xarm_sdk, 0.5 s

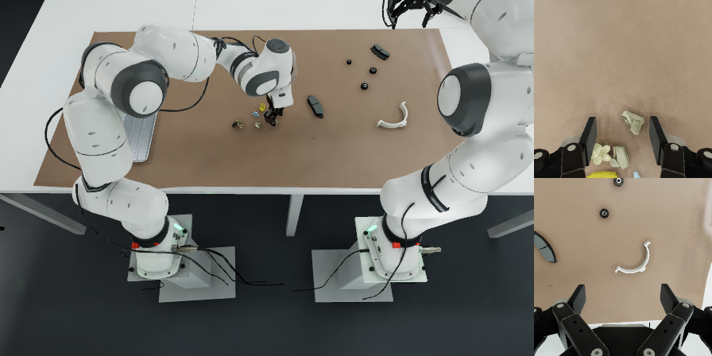R 520 -410 337, -6 -6 -100, -3 -100 6, 87. L 420 -11 18, 0 1 -100, -85 52 0, 53. Camera -302 3 987, 43 2 -90, 1 -100 -2
right.set_servo_cartesian([519.8, -409.7, 337.0, 176.5, 3.6, -2.1])
right.set_gripper_position(844)
left.set_servo_cartesian([420.0, -10.6, 17.6, 179.8, 0.3, -121.3])
left.set_gripper_position(518)

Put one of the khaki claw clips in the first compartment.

right.set_servo_cartesian([519.8, -409.7, 337.1, 176.5, 3.6, -2.1])
right.set_gripper_position(850)
left.set_servo_cartesian([417.2, -8.1, 13.7, 179.9, 0.3, -121.3])
left.set_gripper_position(524)
